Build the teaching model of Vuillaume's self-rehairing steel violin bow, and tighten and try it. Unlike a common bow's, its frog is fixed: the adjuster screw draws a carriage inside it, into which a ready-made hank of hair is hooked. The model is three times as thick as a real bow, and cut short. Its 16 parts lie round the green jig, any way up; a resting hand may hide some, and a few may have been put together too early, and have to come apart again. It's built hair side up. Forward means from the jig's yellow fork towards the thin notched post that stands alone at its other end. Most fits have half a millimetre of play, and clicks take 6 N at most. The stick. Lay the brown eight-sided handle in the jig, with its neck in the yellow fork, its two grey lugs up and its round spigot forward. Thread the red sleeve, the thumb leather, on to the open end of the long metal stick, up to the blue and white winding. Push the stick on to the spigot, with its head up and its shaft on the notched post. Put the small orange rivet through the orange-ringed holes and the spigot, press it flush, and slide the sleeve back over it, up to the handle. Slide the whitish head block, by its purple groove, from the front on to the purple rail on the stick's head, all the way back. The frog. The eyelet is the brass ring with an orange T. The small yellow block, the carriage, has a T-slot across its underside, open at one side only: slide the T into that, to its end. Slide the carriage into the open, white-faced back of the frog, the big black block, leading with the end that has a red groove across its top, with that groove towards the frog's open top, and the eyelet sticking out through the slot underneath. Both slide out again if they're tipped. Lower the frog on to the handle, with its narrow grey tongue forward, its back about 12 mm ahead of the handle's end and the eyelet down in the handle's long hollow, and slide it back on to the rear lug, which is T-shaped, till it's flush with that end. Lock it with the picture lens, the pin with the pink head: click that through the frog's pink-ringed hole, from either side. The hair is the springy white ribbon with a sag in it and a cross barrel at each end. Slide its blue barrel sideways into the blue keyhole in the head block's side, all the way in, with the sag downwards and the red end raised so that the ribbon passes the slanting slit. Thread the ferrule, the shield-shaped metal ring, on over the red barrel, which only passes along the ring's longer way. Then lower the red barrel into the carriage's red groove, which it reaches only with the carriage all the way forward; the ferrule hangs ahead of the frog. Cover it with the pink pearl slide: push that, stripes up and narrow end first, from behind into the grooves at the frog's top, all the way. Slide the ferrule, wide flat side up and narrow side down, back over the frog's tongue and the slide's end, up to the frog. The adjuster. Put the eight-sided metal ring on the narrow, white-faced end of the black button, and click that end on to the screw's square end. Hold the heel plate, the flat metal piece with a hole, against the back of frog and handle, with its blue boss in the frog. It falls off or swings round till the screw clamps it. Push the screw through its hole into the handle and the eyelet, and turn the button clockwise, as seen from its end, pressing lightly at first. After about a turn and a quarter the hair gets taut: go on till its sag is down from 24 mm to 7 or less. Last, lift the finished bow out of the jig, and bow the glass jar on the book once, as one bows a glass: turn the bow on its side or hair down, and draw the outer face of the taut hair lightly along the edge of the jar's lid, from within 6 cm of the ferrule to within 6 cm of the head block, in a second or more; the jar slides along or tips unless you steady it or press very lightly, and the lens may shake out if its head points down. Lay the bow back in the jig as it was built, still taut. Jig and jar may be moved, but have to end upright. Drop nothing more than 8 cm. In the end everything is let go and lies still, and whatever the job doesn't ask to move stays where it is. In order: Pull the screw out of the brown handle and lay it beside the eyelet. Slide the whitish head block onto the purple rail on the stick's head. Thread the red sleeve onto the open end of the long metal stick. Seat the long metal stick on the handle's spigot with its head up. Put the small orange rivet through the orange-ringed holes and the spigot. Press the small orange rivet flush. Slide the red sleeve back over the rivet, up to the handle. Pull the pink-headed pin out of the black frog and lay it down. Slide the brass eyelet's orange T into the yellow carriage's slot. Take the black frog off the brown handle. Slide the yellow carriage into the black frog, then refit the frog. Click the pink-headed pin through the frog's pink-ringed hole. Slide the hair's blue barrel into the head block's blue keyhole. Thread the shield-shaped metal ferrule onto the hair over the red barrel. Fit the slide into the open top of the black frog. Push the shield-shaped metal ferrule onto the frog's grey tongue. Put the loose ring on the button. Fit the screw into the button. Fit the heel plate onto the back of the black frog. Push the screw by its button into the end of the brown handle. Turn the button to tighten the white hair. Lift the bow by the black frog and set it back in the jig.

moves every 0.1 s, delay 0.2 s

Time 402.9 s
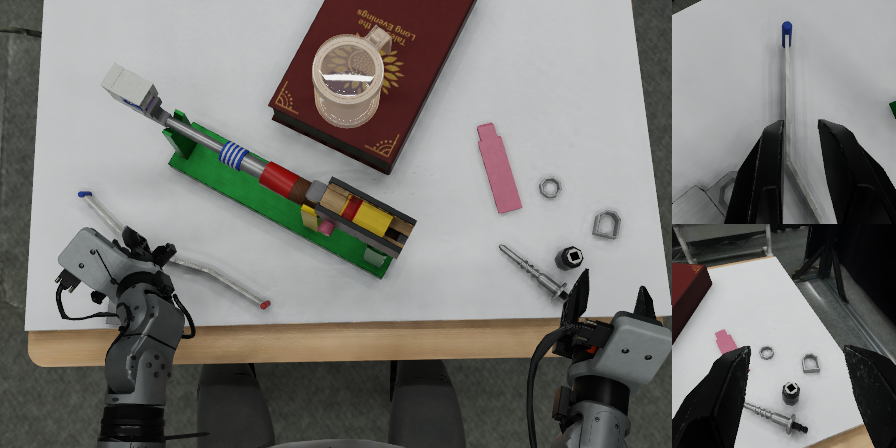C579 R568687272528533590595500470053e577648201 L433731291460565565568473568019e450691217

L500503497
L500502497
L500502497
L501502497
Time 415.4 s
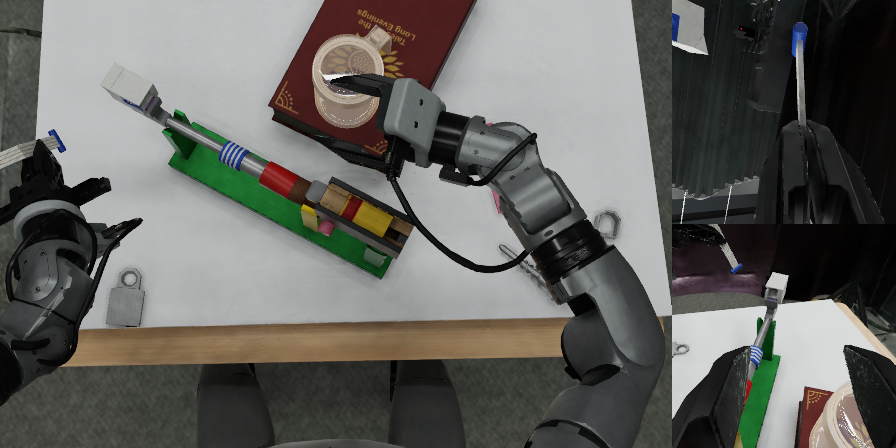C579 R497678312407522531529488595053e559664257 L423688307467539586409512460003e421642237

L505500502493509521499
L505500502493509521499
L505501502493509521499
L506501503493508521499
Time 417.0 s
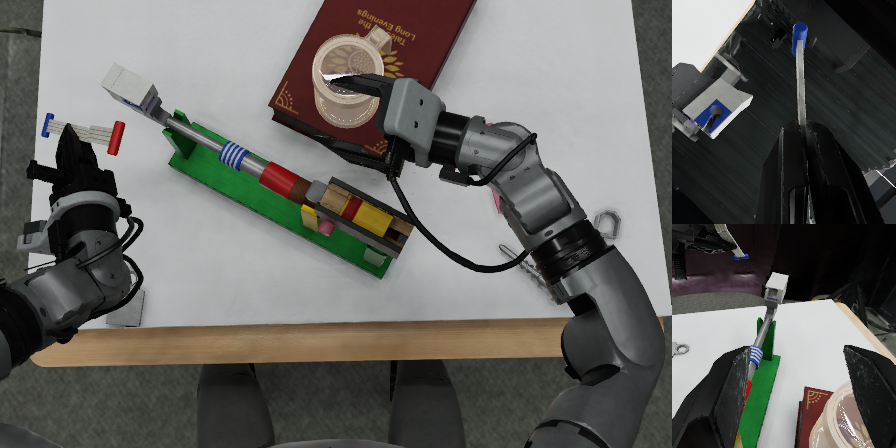C579 R497678312407522531529488595053e559664257 L433686312470530591439421506002e426637247

L507504501494507522499
L507503501494506523499
L513506502497506521499
L519510504499506518499
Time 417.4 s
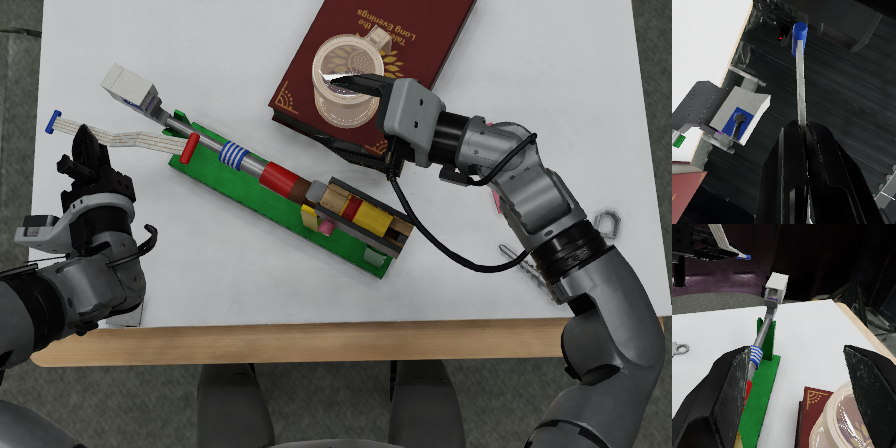C579 R497678312407522531529488595053e559664257 L436688311470529591462409517003e431637252

L519513503502503511499
L515511503504501506499
L512509502504500503499
L510506503504499502499
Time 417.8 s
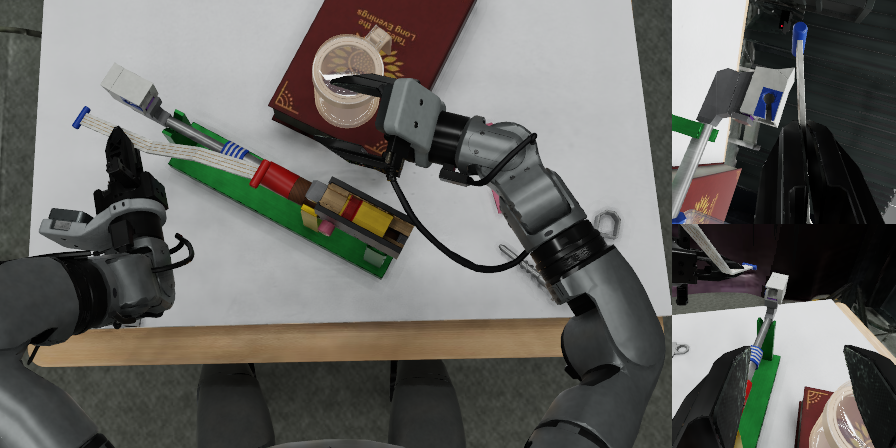C579 R497678312407522531529488595053e559664257 L444693312474524593477404519003e436641258

L508505502503499501499
L506504502503500501499
L505503502
L505503502
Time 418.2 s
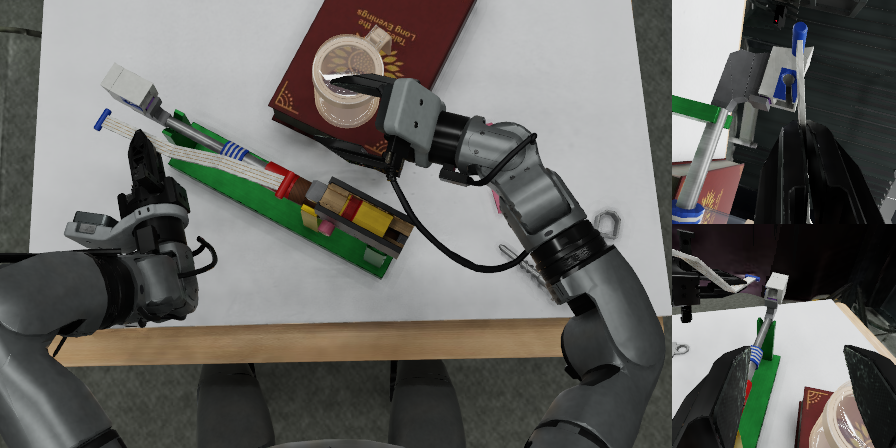C579 R497678312407522531529488595053e559664257 L448696312474521594478404515003e439645261

L505504501502500501499
L505504501
L504502501
L501500502
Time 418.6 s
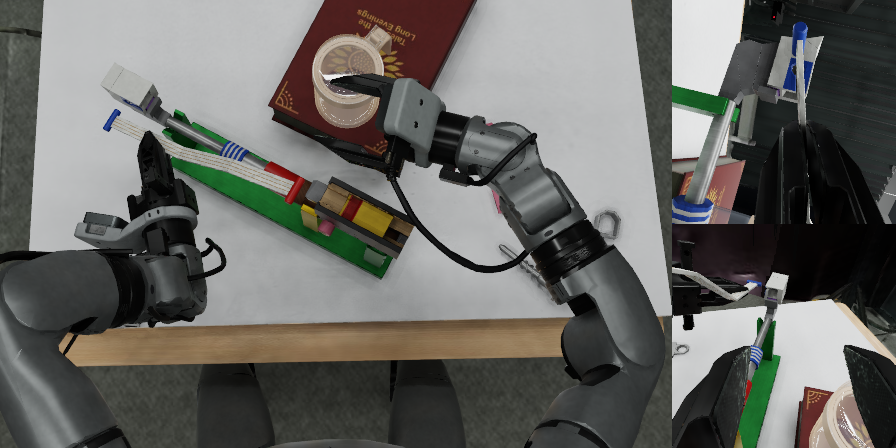C579 R497678312407522531529488595053e559664257 L450697313475519595479403514003e441647261

hold
hold
hold
hold
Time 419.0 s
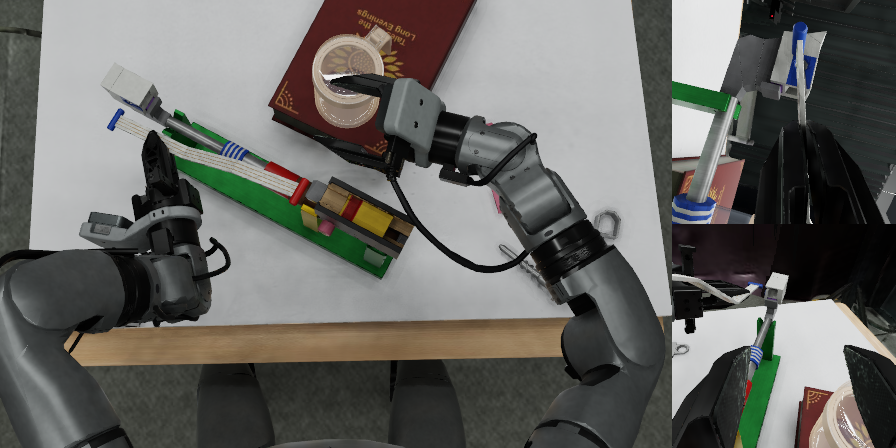C579 R497678312407522531529488595053e559664257 L450697313475518595479403513003e441648262

hold
hold
hold
hold
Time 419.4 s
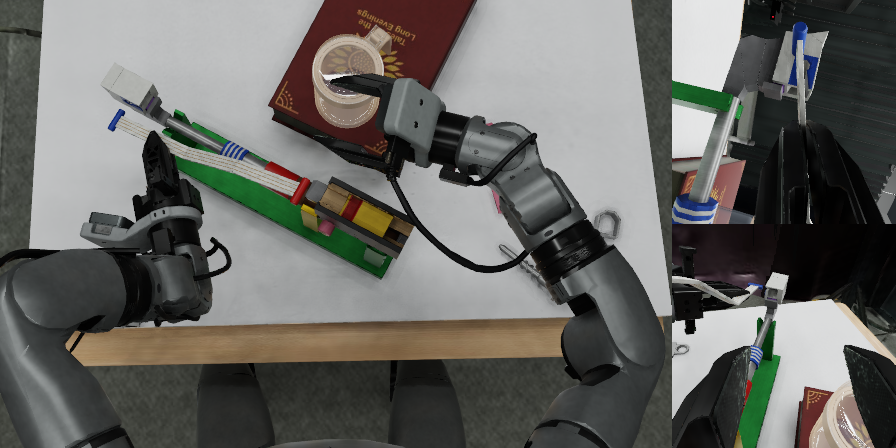C579 R497678312407522531529488595053e559664257 L450698313474519595479403514003e442648262

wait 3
L503498500500500501499
L505496500499500502499
L504497500
L502499499
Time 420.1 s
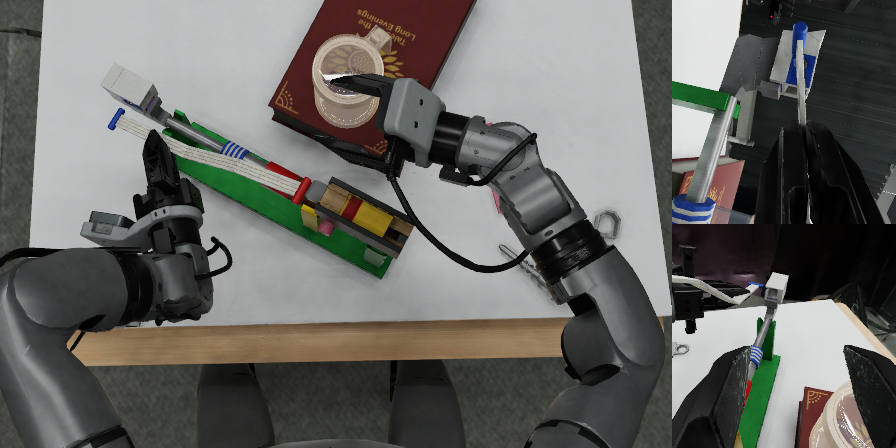C579 R497678312407522531529488595053e559664257 L451697313474518595480403513003e442648262

L502501499
L502501499
hold
hold
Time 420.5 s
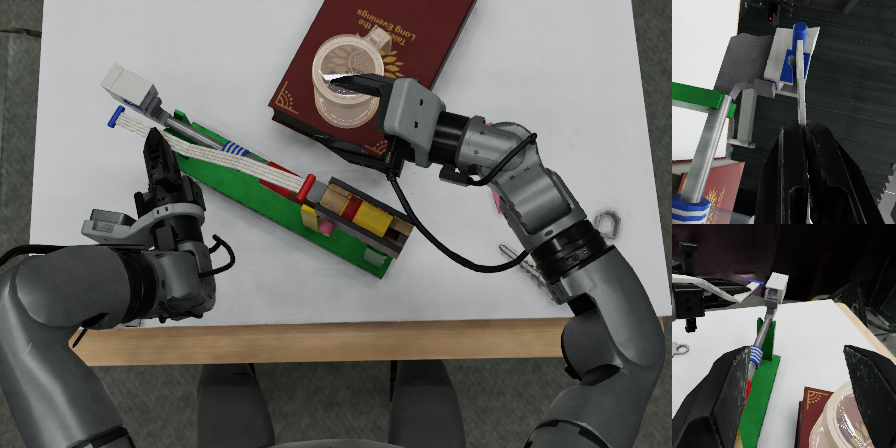C579 R497678312407522531529488595053e559664257 L451696314473518595481403513003e443647262

hold
L502500501
L503501502
L503501502
L502501503
L500500502
hold
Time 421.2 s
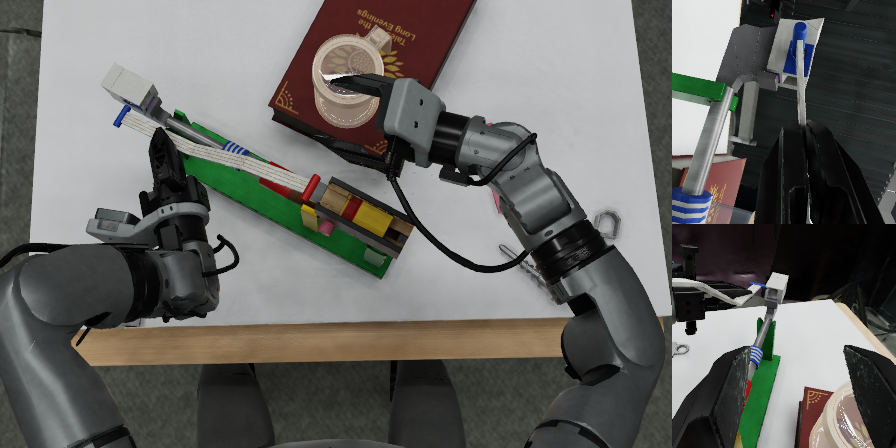C579 R497678312407522531529488595053e559664257 L453697314474519595481403514003e443648263

hold
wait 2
L499500501
hold
hold
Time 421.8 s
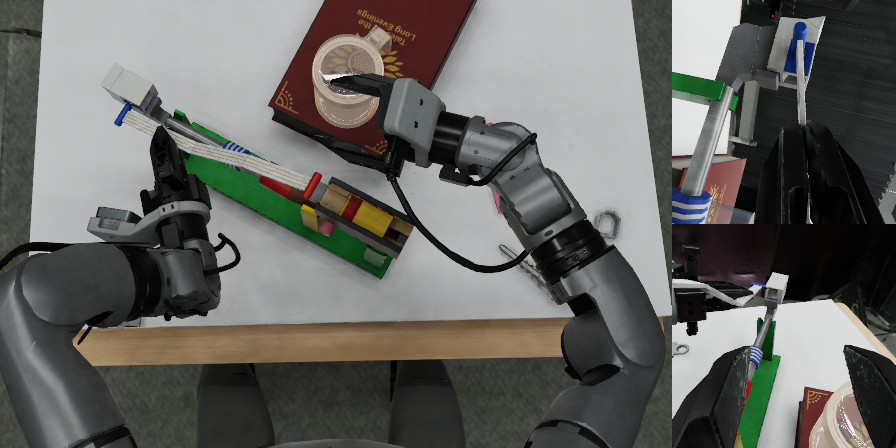C579 R497678312407522531529488595053e559664257 L453697314474519595481403514003e444648263

hold
hold
L501500502
L502500504
L502500505
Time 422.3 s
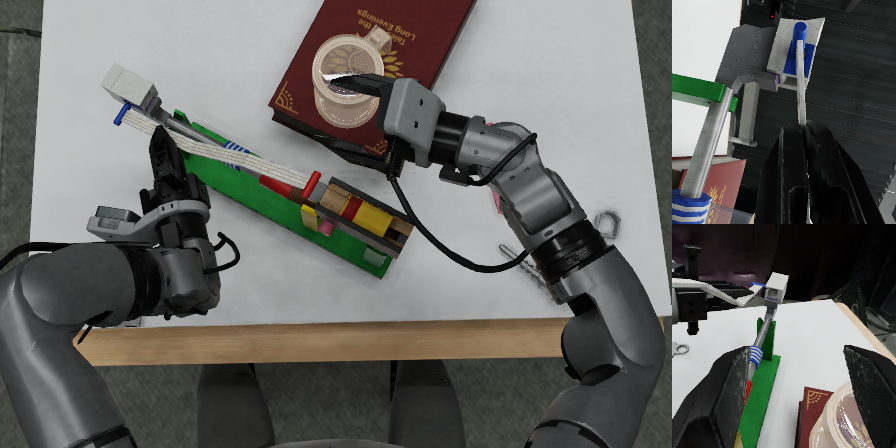C579 R497678312407522531529488595053e559664257 L452697314474519595481403514003e444648263

L502500506
L502500504
L502500502
hold
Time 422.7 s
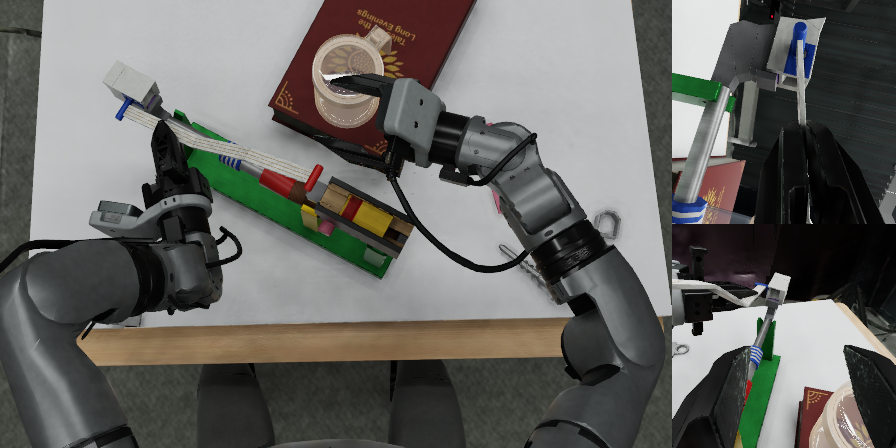C579 R497678312407522531529488595053e559664257 L453697316474519595481403514003e444648263

hold
hold
L500500497
L499499495
L498499494
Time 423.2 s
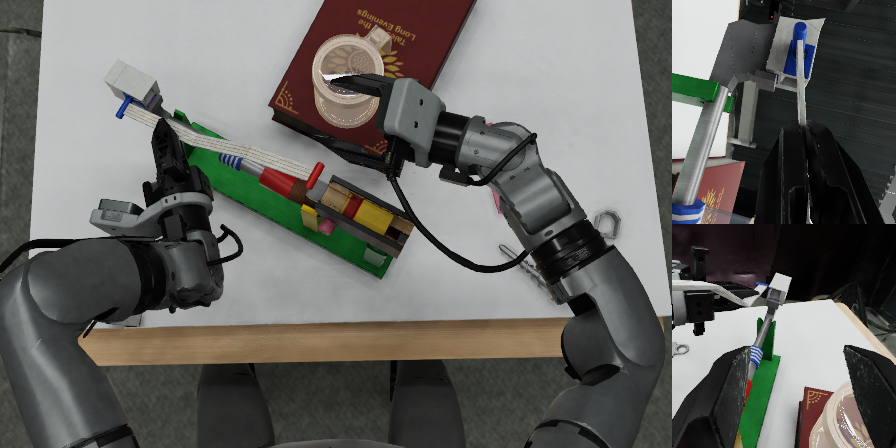C579 R497678312407522531529488595053e559664257 L453697316473519595481403514003e444648263

L496499493
L495499493
L496499493
L497500496
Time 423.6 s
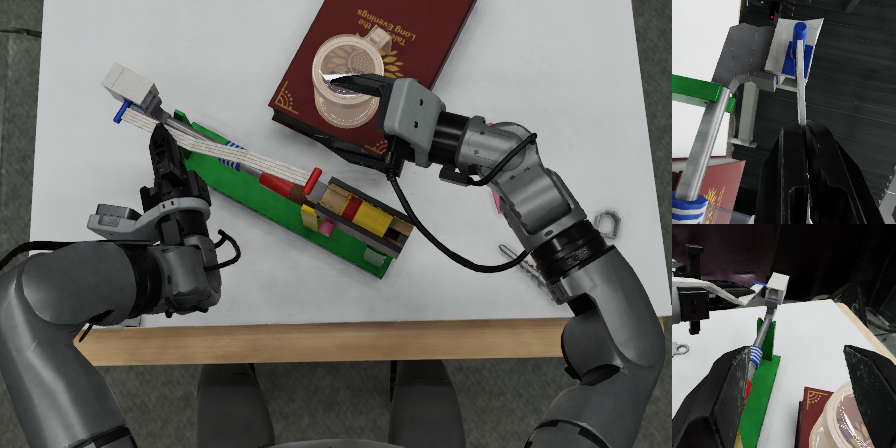C579 R497678312407522531529488595053e559664257 L452696314473519595481403514003e444647263

L498500498
L498500499
L498500499
hold
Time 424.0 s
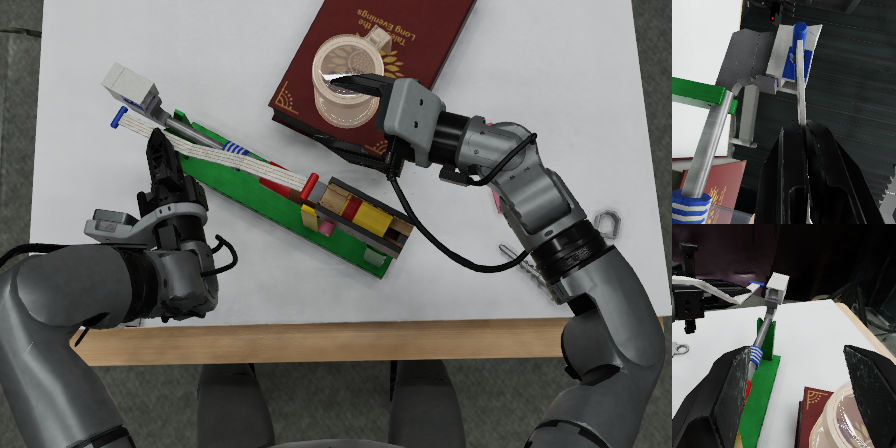C579 R497678312407522531529488595053e559664257 L452696313473519594481403514003e443647262

hold
hold
hold
hold
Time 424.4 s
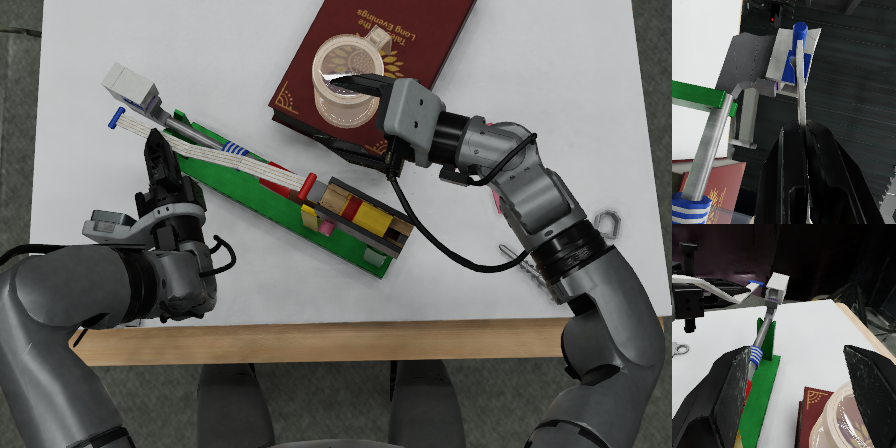C579 R497678312407522531529488595053e559664257 L451696313473519594481403514003e443647262

L502500501499501500499
L503500503
L504500504498500500499
L504500505498500501499
L503500504
L501500502
hold
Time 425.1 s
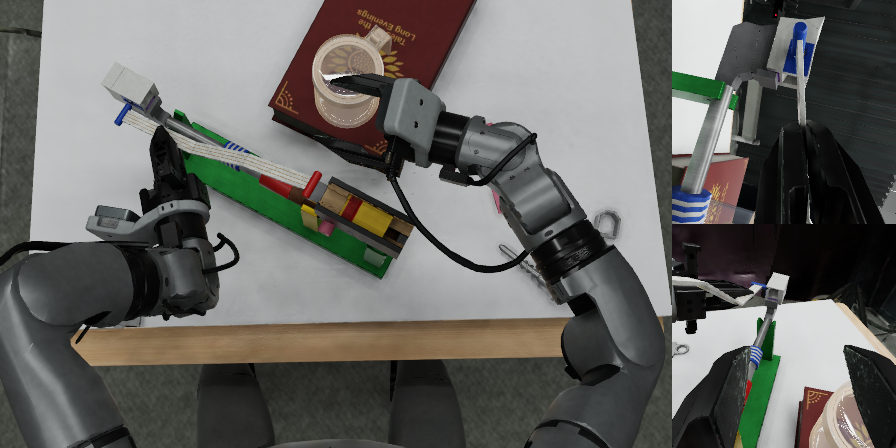C579 R497678312407522531529488595053e559664257 L453696314475521595482403516003e443647263

hold
hold
L500499501
L500499502
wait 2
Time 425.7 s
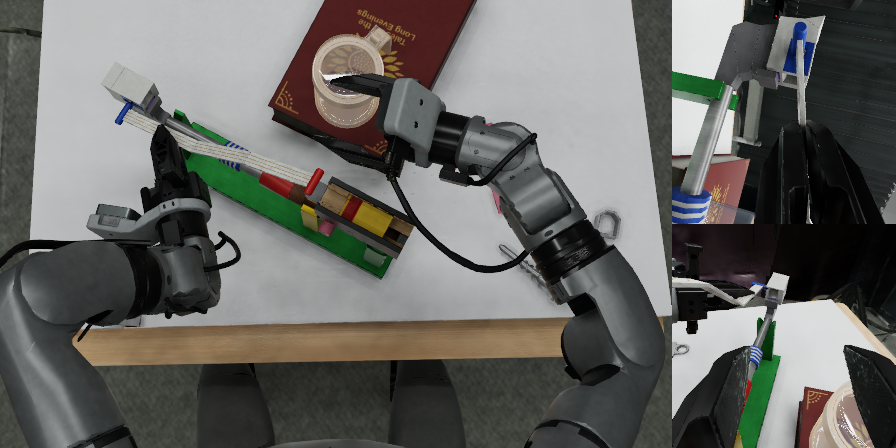C579 R497678312407522531529488595053e559664257 L453696314474521594482403516003e444647263

hold
hold
L501500502
L502500504
L503499505
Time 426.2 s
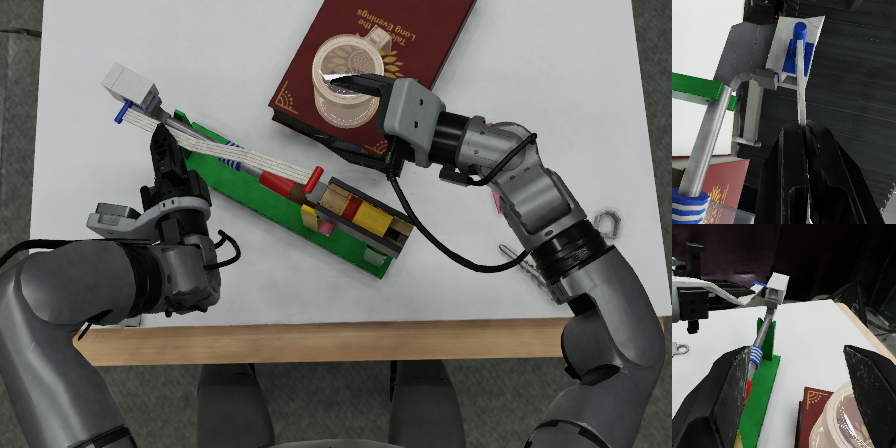C579 R497678312407522531529488595053e559664257 L453696315474521594482403516003e444647263

L503499506
L502500504
L501500502
hold
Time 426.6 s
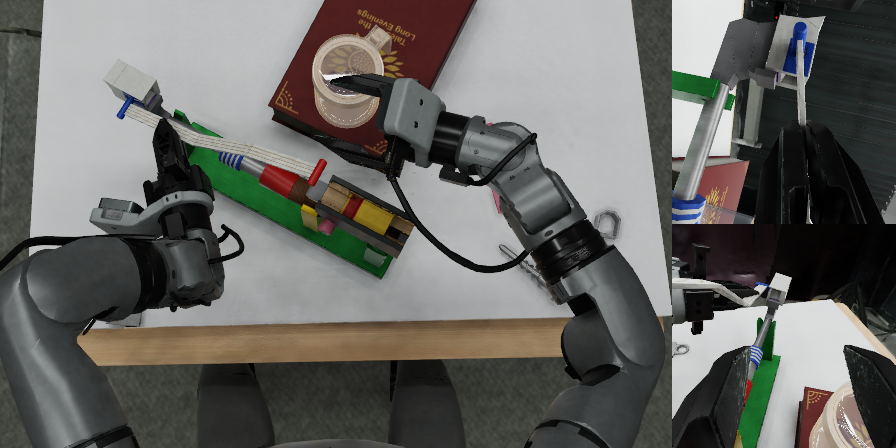C579 R497678312407522531529488595053e559664257 L453696316473521594482403516003e445647263

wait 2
L500500497
L498500495
L498499494
L496499494
L496499493
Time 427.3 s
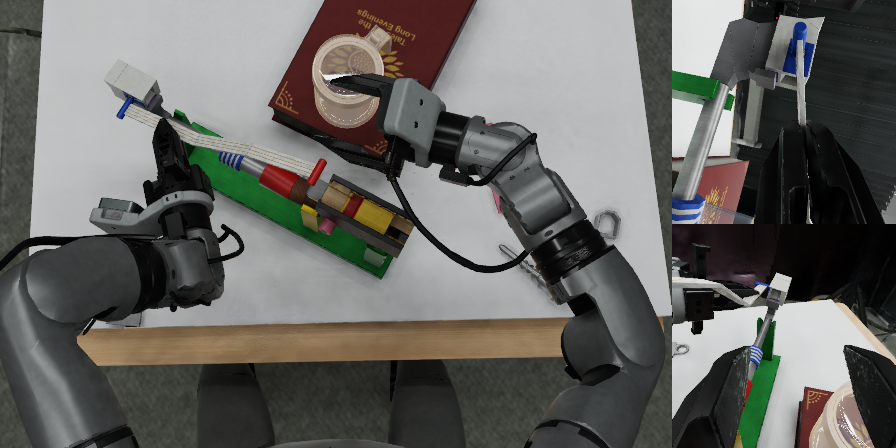C579 R497678312407522530529488595053e559664257 L453696316473521594482403517003e445647263

L496499494
L498499496
L499499498
hold
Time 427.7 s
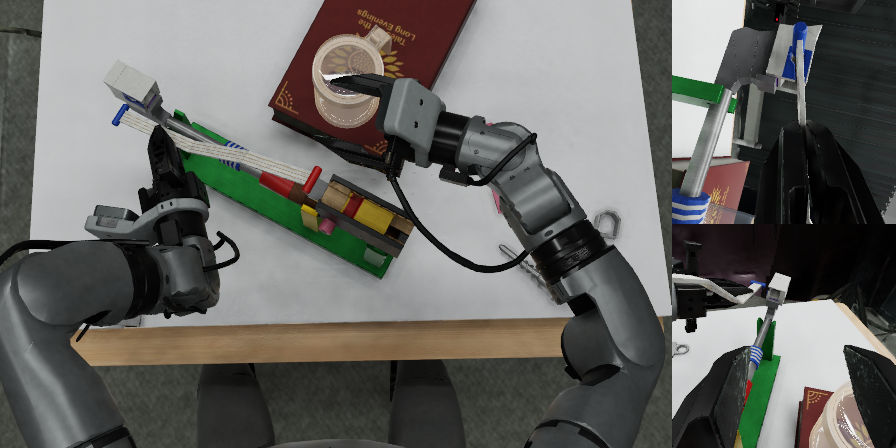C579 R497678312407522530529488595053e559664257 L452696314473521594482403517003e443646263

hold
hold
hold
hold
hold
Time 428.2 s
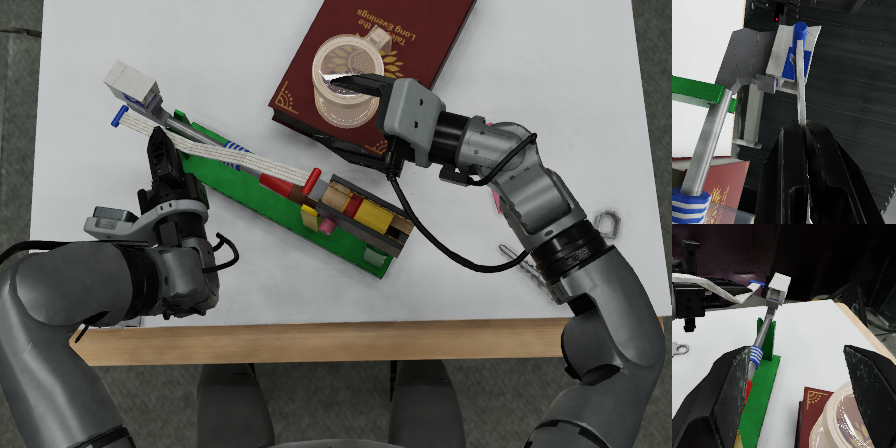C579 R497678312407522530529488595053e559664257 L452696314473521594482403517003e443646263

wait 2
L501500502498500500499
L502500504497500501499
L502502505496500502499
L503503505495499502499
L501502504497499502499
